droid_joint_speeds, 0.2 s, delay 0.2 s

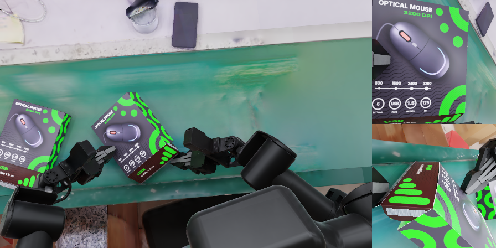R joints 13 -16 34 -128 10 57 43, 238 58 50, 12 76 -64, 88 -38 -28, 0. L joints 25 52 2 -121 12 24 -49, 320 230 73, 27 -66 -70, -92 -38 -1, 0. Camera 158 56 1080, 17 -5 -98, -29 -96 0

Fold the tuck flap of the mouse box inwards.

[-0.05, 0.02, 0.02, -0.02, 0.00, 0.07, 0.00, 1.00, -0.01, 0.00, -0.01, 0.01, 0.00, 0.00, 0.00, 1.00]
